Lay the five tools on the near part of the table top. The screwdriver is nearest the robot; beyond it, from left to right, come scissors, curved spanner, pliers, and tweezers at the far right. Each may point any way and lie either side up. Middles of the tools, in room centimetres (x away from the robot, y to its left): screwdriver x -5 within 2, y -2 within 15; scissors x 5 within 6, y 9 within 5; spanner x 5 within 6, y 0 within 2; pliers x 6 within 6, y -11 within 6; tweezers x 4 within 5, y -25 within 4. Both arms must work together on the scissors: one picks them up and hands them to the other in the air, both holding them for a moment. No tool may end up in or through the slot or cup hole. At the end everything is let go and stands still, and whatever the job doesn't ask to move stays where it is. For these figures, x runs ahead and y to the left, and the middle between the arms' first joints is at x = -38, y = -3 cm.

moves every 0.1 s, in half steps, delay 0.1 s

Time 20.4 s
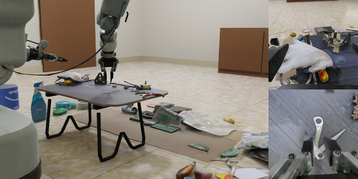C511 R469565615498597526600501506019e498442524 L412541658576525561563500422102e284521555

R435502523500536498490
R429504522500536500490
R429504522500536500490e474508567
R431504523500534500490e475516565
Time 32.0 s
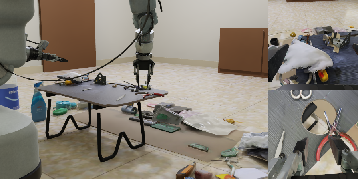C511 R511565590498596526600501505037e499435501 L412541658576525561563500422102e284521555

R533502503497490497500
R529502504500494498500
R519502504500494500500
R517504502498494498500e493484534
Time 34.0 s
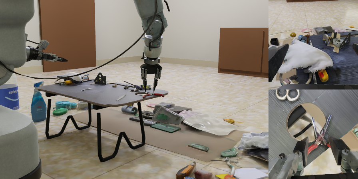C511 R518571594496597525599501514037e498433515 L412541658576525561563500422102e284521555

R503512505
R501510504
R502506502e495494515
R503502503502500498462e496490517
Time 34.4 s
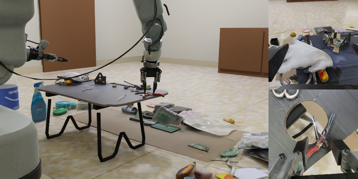C511 R518574594496597525599501513037e498435517 L412541658576525561563500422102e284521555

R504502499500500498462
R500500498500502500474
R500500500500500500480
R500500500500500500480
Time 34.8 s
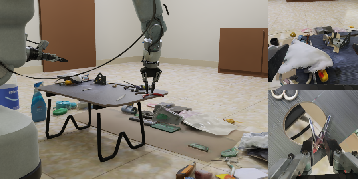C511 R518574595497597526599500513020e497433518 L412541658576525561563500422102e284521555

R500500500500500500480
R502460500
R502420500e485444481
R506434507
R503472505
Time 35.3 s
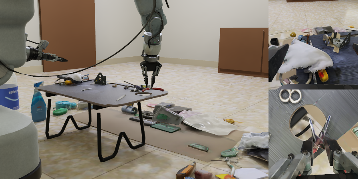C511 R518565595496597526599500513020e496429517 L412541658576525561563500422102e284521555

R497502497
hold
hold
hold
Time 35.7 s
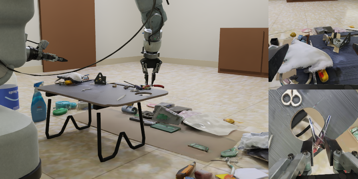C511 R518564595496597526599500513020e496427516 L412541658576525561563500422102e284521555

R474500510500510500490
R445500520500518500490
R429500524500514502490
R430498526500514502490
R428500528500518500490e488484531
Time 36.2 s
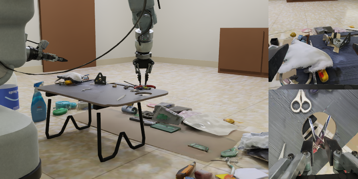C511 R510564598500597526600500501020e495426517 L412541658576525561563500422102e284521555

R430500526500514500490e486480538
R433500523500514500490
R435502523500518500490
R432500525500514502490
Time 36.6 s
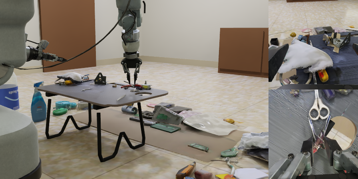C511 R498564602504597525599500487020e493424522 L412541658576525561563500422102e284521555

R428504524500514502490e486494540
R430504526500518500490e485496544
R431502521500514500490
R431502523500514500490
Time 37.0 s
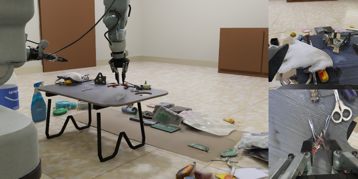C511 R485565607507597525597500474020e491424530 L412541658576525561563500422102e284521555

R433506521500516500490
R435506523500512502490
R457504511500506502490
R475514510500504500490e508528507
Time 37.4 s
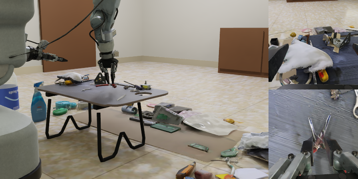C511 R474566611509597524593500464020e490426536 L412541658576525561563500422102e284521555

R483524506e511536504
R483526506500504502490
R493518506
R493514506
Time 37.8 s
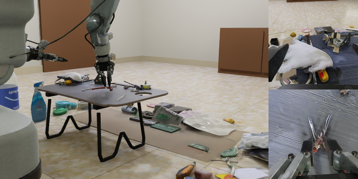C511 R470569612510597524592500462020e491431538 L412541658576525561563500422102e284521555

R493514506500502500490
R493514506e508528498
R493514506e511530495
R493512504500502502490
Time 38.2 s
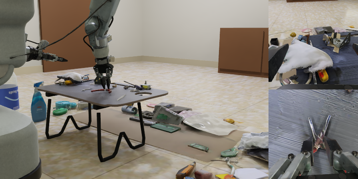C511 R469572613510597523592500461020e491434539 L412541658576525561563500422102e284521555

R497506503502502500516
R501500504502502500516
R498500500500500500514
R498500500500500500505
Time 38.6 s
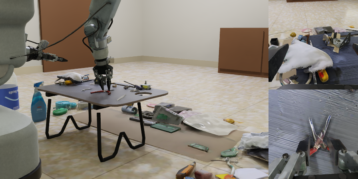C511 R468573613510597524592500460032e492436539 L412541658576525561563500422102e284521555

hold
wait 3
R502466502500498500500
R505432503498496500500
R532436526498484498500
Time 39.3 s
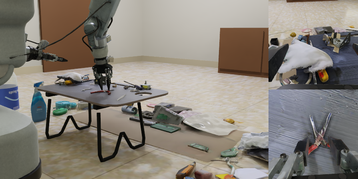C511 R468570612509597523592500461035e492435538 L412541658576525561563500422102e284521555

R552460542496472499500e500486490
R569484544494470499500e497500507
R568492548496470499500
R569500544493468497495
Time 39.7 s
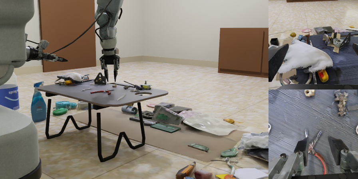C511 R476563619504598520598500481035e491431537 L412541658576525561563500422102e284521555

R567502543491468498495e476496548
R569502542491470498500e468492558
R573500541493470497500
R572498539495474497500
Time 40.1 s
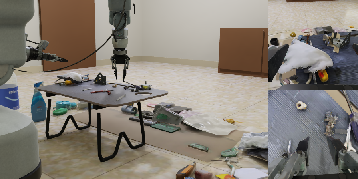C511 R487564627499599515600500506031e486431546 L412541658576525561563500422102e284521555

R558502532493478497500e465506555
R545502527493480497500e463502555
R536498517497488497500
R531498512499494496500
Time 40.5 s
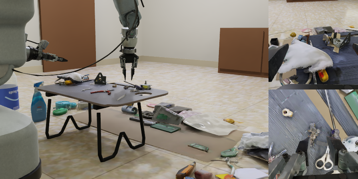C511 R495564633497599511597500523031e481433556 L412541658576525561563500422102e284521555

R525500511498490498500
R521500514498490498500
R521500512500492498500
R519500510498492498500
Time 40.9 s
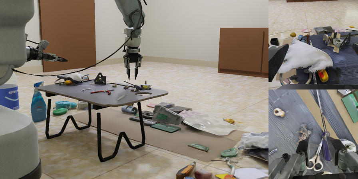C511 R499564635497599510596500529031e479435559 L412541658576525561563500422102e284521555

R517500511498494498500e486510520
R517500513500494498500
R518500508500494498500
R513500503
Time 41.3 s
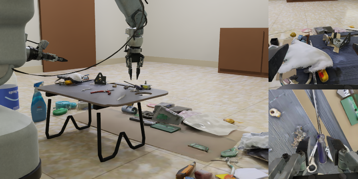C511 R502564637497600509594500533031e477437561 L412541658576525561563500422102e284521555

R507500503
hold
hold
R506514489500494500500
R509532477500490500500
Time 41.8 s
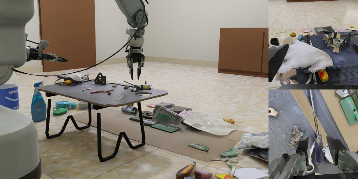C511 R503564638497600509594500535031e477438562 L412541658576525561563500422102e284521555

R507538476498492500500
R504536483
R503524495
R504518499e511522494
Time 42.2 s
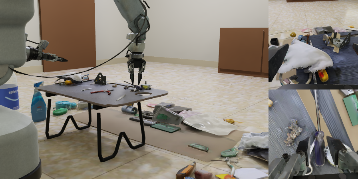C511 R504571634496600508592500539031e478441562 L412541658576525561563500422102e284521555

R504510501e510516492
R498506502
R502500502500500500469
R504500499500500500469
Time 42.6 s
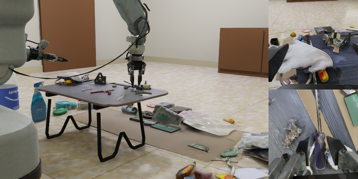C511 R504573634496600508592500539025e480443561 L412541658576525561563500422102e284521555

R504500499500502500480
R504500499500502500482
R502500500500500500482
R502500500500500500482
R502460500
R502418500
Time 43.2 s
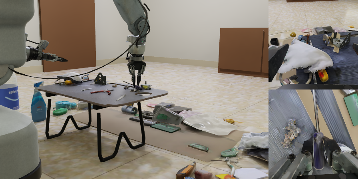C511 R504572634496600507592501539018e480443561 L412541658576525561563500422102e284521555

R505432505e508458480
R504470507e507486486
R494500499
R493502497
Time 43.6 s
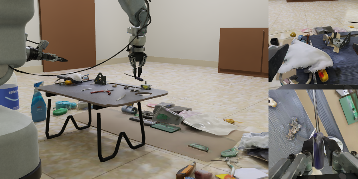C511 R505563634497600508592500539018e481437558 L412541658576525561563500422102e284521555

hold
hold
hold
hold
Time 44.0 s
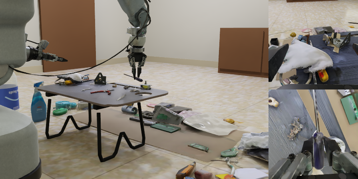C511 R504563634496600508592500539018e481437557 L412541658576525561563500422102e284521555

R476500483500496500490
R453502463500492500490
R444500459500490502490
R442498460500490502490
R440498458500490500490
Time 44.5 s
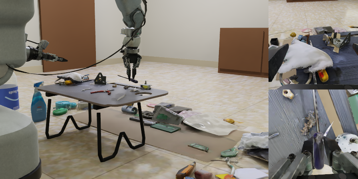C511 R497564628497600508590500544018e482432553 L412541658576525561563500422102e284521555

R442498462500490500490
R442500460498490502490
R441500456500490502490
R446500461500490502490
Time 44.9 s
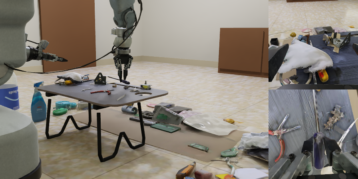C511 R486564619496600507587500549018e483426549 L412541658576525561563500422102e284521555

R444498459500490502490e492470490
R444498459500488500490e490468492
R449500456498490498490
R445502457498490500490
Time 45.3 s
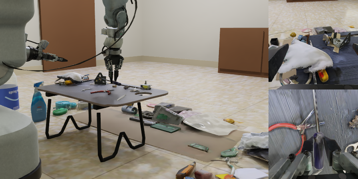C511 R476564612495600507583500555018e483421545 L412541658576525561563500422102e284521555

R443500455500490500490
R448498458500490500490
R443498457500490502490e489476498
R443500457500490502490e486476501
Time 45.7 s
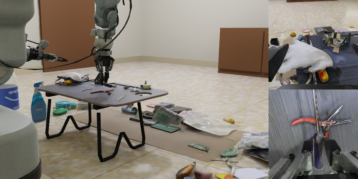C511 R465564603495600507579500561018e483418543 L412541658576525561563500422102e284521555

R449502456498490500490
R447502456498490500490
R450502460500490500490
R451502462500490500490
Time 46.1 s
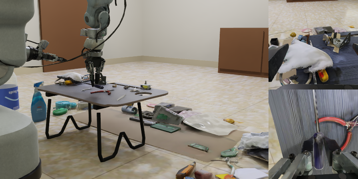C511 R455565595494600506575500566018e481415543 L412541658576525561563500422102e284521555

R466500475
R479512486
R488522492
R488526490498498500490e496514519
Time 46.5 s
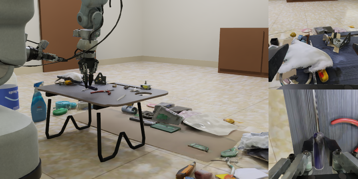C511 R450566591495600507573499568018e481415543 L412541658576525561563500422102e284521555

R490522490e496510517
R494518493
R495516495500498500490
R495516495
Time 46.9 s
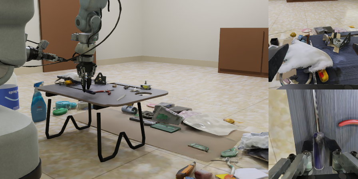C511 R448570590494600506572500569018e481418546 L412541658576525561563500422102e284521555

R496516493
R497514495
R497508497500500500516
R498504498500500500516
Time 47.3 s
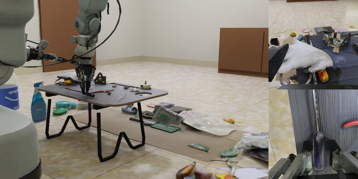C511 R447572589494600506572500570019e481420547 L412541658576525561563500422102e284521555

R500502498500500500514
R500502498500500500505
hold
hold
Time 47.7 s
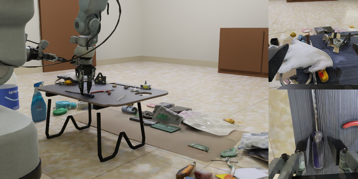C511 R447572589494600507572500570033e481419546 L412541658576525561563500422102e284521555

hold
R504468501500502502500
R511434504502504502500
R542442522511516502500
R561472534517524504500
R552492521513520503500
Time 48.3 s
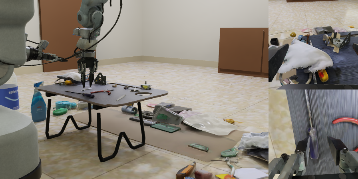C511 R451564591492599511576499565033e482414539 L412541658576525561563500422102e284521555

R556498522513520503500
R562500529515524505500e522512462
R558502522511520504500e514508472
R554504521511520504526
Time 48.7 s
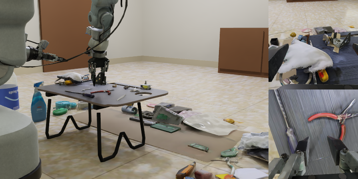C511 R462563596491597522585496553033e487416531 L412541658576525561563500422102e284521555

R562504529515526505526
R556504520511520504519
R554504521511520506505
R561502527516524507500e527536453
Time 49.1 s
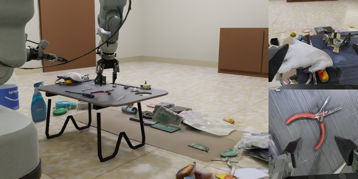C511 R471564600492595531592495540059e491420525 L412541658576525561563500422102e284521555

R554504521513520503500e522532460
R552502523513520503500
R560500532516524507500
R556502522511520504500
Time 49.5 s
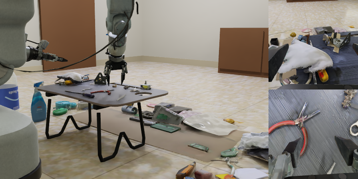C511 R481565605493591541597496525059e495425518 L412541658576525561563500422102e284521555

R552502521511518504500
R549500526513520505500e516536470
R556502520513520503500e515536468
R532502513507512503500
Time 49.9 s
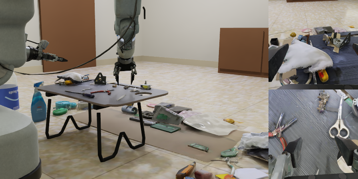C511 R491565609497587549599497512059e497430513 L412541658576525561563500422102e284521555

R525500513506510501500
R528498514506510501500
R529500510507510503500
R525498511507508503500
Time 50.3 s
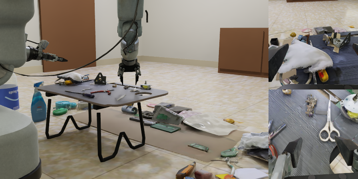C511 R496566611499585553600498504059e498434511 L412541658576525561563500422102e284521555

R520500508504508501500
R518500508504506501500
R518498508504506501500
R520498508504508501500
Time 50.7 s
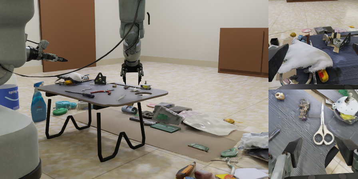C511 R499566613500583556600499500059e499436510 L412541658576525561563500422102e284521555

R516498507502506502500
R511498504
R509498502e502508491
R504498501e502508491
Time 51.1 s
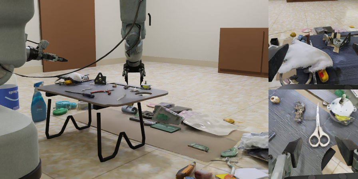C511 R501566614501582557600500497059e499436510 L412541658576525561563500422102e284521555

R504498501
R504498501
R504498501
R504498501
hold
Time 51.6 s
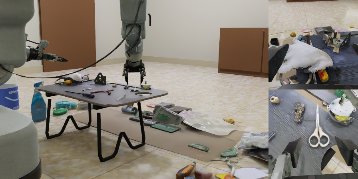C511 R502566614501582557600500497059e499438509 L412541658576525561563500422102e284521555

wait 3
R501524504
R499548506
R497546503
R498528500
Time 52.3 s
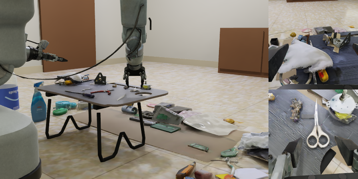C511 R502571614502582557600500496059e500440511 L412541658576525561563500422102e284521555

R501512504
R499506504
R497502503502500500460
R497502503502500500460e501506496
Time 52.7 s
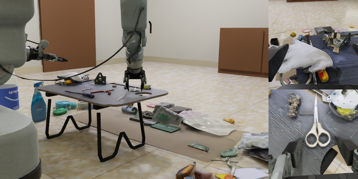C511 R503574614502582557600500496054e500442513 L412541658576525561563500422102e284521555

R494502499500500500460
R495504497498500500460
R495504497498498500460
R496504499498498500460
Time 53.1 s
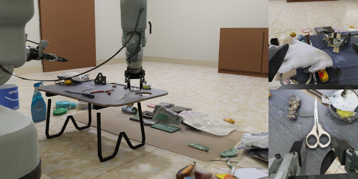C511 R503573615502582558600500496045e500442512 L412541658576525561563500422102e284521555

R498462498
R498422498
R501432506e497474460
R502470508e501496477
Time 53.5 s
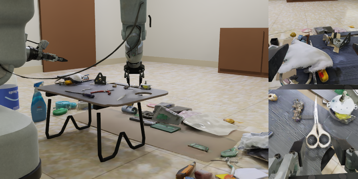C511 R502566614502583556600500497045e499439509 L412541658576525561563500422102e284521555

R498496502
hold
hold
R498498502
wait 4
R481496508502490500490 L513502493500514508500
R462492515502478500490 L526506486499528515500
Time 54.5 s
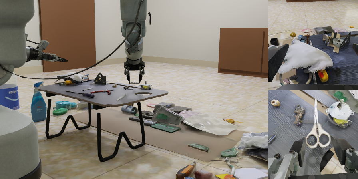C511 R501564615501582557600500498045e499438507 L412542657576526559561500421102e283521557

R452490517500472500490 L528498488502532516500
R457490518500472500490 L528500488502532518500
R462488521500472500490 L528500488502532518500
R463488518500472500490 L528498490502532518500
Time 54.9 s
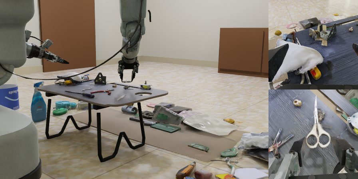C511 R491563617489582556598501518045e499437511 L418544653584537540541506409102e279520573

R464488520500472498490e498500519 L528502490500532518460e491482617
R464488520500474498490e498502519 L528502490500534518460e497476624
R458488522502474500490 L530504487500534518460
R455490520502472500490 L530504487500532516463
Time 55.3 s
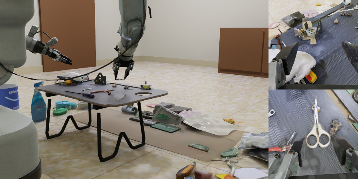C511 R483560621479582553593500537045e498436515 L423544650586548519517509402067e278517596

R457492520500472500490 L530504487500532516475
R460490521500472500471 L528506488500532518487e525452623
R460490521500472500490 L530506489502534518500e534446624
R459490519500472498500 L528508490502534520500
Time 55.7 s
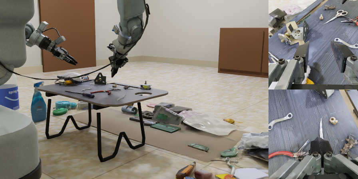C511 R473559624468582548583501555000e497435521 L429545646581558499492509401037e282511616

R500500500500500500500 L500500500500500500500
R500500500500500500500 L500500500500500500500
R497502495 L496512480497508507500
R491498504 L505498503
